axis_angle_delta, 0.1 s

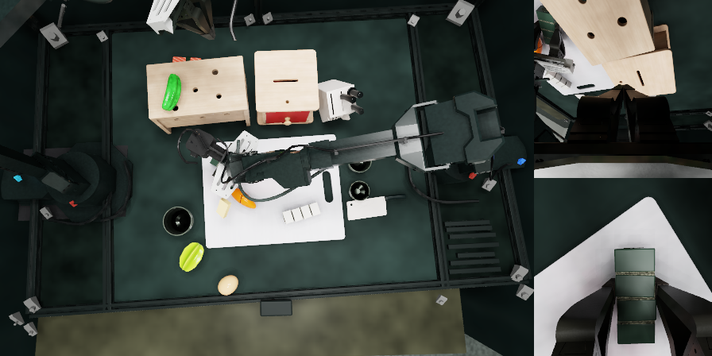R 18 111 29, 22 36 -91, 85 -53 0, 34. L 225 104 246, -26 -41 -87, 93 -36 -10, 0. Camera -120 19 734, 14 -1 -99, -6 -100 0

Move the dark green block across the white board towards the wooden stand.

right position: 0.2 0.0 0.0; rotation: 0.61 0.01 -0.80 0.7; gripper: 2.9
left rotation: -1.00 0.08 0.00 0.1
